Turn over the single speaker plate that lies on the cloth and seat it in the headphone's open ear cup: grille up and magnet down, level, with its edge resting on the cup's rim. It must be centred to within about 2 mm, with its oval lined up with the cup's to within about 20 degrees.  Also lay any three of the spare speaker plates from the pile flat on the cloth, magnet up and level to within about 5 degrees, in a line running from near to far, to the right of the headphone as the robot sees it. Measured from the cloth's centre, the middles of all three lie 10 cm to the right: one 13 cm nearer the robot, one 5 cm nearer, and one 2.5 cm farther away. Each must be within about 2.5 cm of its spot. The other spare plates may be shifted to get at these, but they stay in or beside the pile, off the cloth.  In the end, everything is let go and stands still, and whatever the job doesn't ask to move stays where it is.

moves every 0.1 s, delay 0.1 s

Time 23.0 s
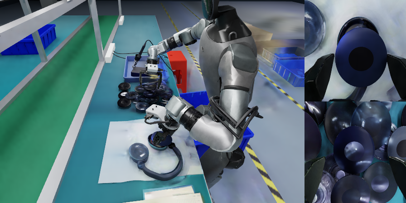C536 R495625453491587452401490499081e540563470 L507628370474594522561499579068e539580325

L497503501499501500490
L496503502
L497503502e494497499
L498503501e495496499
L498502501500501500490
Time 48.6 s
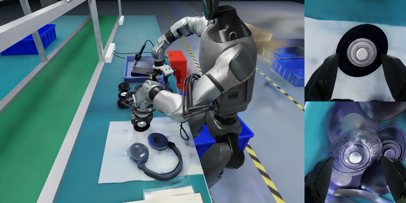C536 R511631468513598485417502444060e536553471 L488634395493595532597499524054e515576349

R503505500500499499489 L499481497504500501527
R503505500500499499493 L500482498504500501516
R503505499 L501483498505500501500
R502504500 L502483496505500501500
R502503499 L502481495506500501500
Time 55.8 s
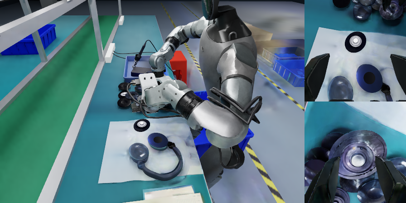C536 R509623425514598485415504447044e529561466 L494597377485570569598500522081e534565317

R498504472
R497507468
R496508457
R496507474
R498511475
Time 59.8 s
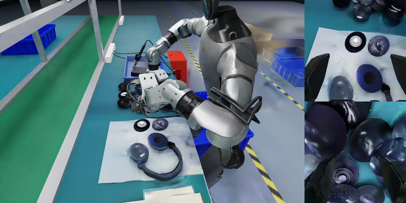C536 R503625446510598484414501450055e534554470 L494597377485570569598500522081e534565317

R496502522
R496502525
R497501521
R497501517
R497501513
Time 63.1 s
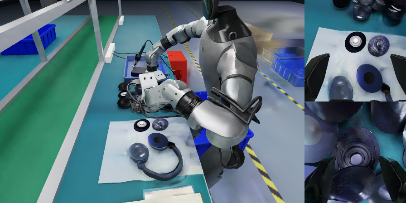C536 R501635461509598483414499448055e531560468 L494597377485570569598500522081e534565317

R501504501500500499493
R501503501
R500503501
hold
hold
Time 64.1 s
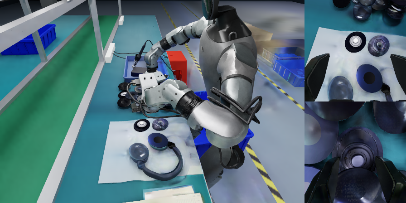C536 R501636461510598483415500448044e530561467 L494597377485570569598500522081e534565317

R500498499
R499496499
R498489498
R496482497
R497476490
R499474484
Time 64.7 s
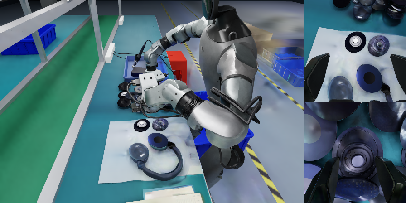C536 R500633460510598484414500449044e531559468 L494597377485570569598500522081e534565317

R501472477
R503472473
R503476476
R503479482
R502487491
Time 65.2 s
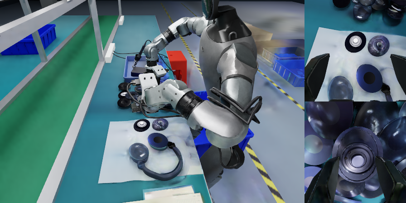C536 R501623452510598484414500449044e534552471 L494597377485570569598500522081e534565317

R501492496
R500496499
R500496500
R500496500
R500496500
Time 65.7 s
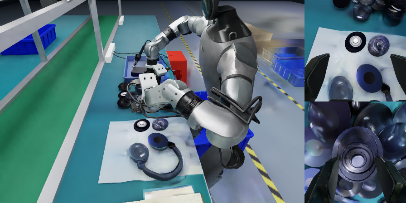C536 R501621450510598484414500449044e534551471 L494597377485570569598500522081e534565317

R500498499
hold
hold
hold
R504500493
R508501485500499500490
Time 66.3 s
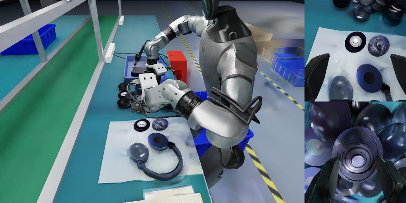C536 R501621450510598483414500449044e535551471 L494597377485570569598500522081e534565317

R513502474501498500490
R516503467501497500490
R517504465501496500490
R519505464501495500490
R519505463501495500490
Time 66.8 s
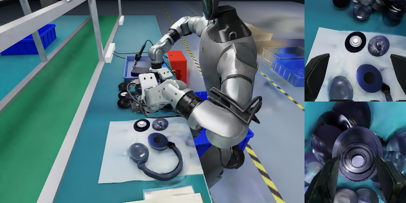C536 R507621438511598483416500446044e535553471 L494597377485570569598500522081e534565317

R520504462501496500490
R514503473501497500490
R514502473501497500490
R515503470502496500490
R519504461501495500490
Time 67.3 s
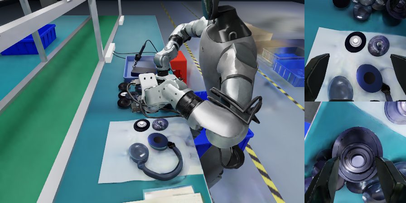C536 R514623424513598485418502442044e532560468 L494597377485570569598500522081e534565317

R514503474501497501490e493522484
R515505476501497501490
R516508473
R520510463500496501490
R514507476
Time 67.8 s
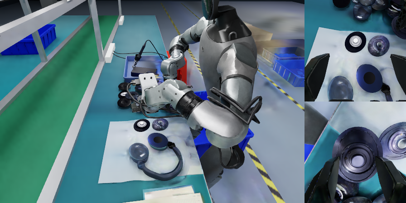C536 R521625411515598486421503439044e528571459 L494597377485570569598500522081e534565317

R513511478
R514517476e492515472
R513515474e492513472
R509516484
R508517488
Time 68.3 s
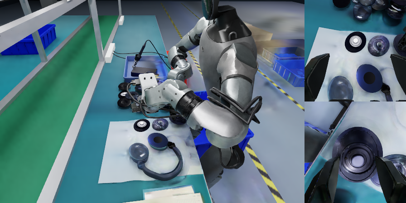C536 R526630400513598487422502438044e525578448 L494597377485570569598500522081e534565317

R506515489
R505512492
R504507494
R504505495
R504502495499498500514
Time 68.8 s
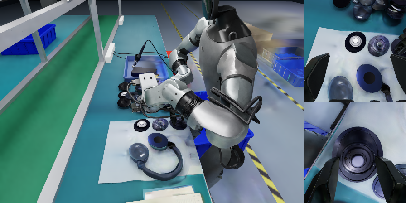C536 R527635399513598489421503439044e526580445 L494597377485570569598500522081e534565317

R504502495499498500512
R505501495499498500511
R502501492497498502500
R502501492497498502500
R502501492497498502500
R502497493497498501500
R502494493497498501500
R498483494497498501528
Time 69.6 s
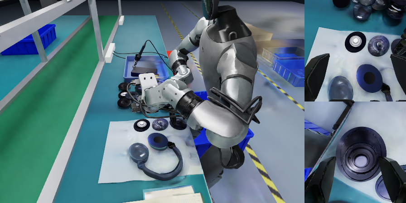C536 R528635400515598490421506439054e526580445 L494597377485570569598500522081e534565317

R494473496497498501527
R489466500498498501515
R486465503e479478505
R489472502e481478504
R494479501
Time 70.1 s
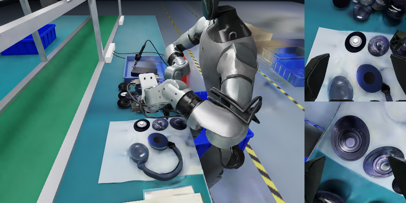C536 R522624400512599489421503438081e520575447 L494597377485570569598500522081e534565317

R500490498
R500495497
R502498496
R501498496
R501498496
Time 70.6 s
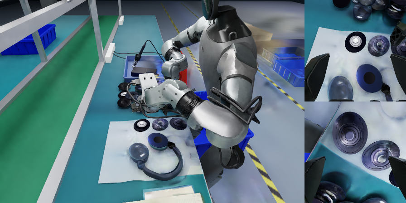C536 R521621401514598488421504439081e517571448 L494597377485570569598500522081e534565317

R501498497
R501498497
R500499498
hold
hold
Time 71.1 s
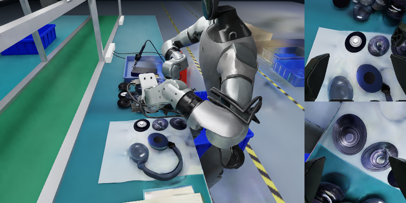C536 R521620401514598487422503438081e517571448 L494597377485570569598500522081e534565317

hold
hold
hold
hold
hold
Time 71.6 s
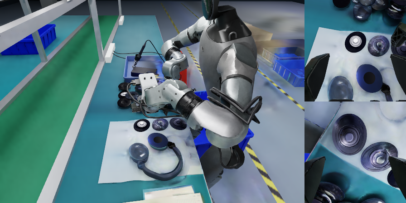C536 R521620400514598487422503437081e517571448 L494597377485570569598500522081e534565317

hold
hold
hold
hold
hold
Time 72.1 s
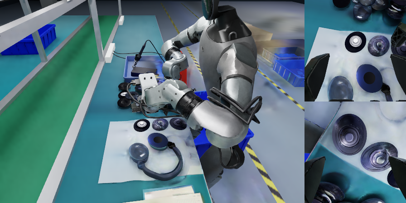C536 R521620400514598487422503437081e517571448 L494597377485570569598500522081e534565317

hold
hold
hold
hold
hold
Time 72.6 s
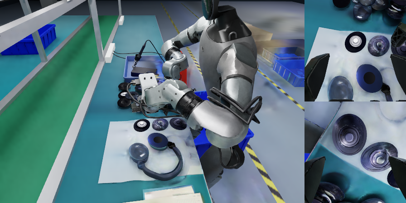C536 R521620400514598487422503437081e517571448 L494597377485570569598500522081e534565317

done
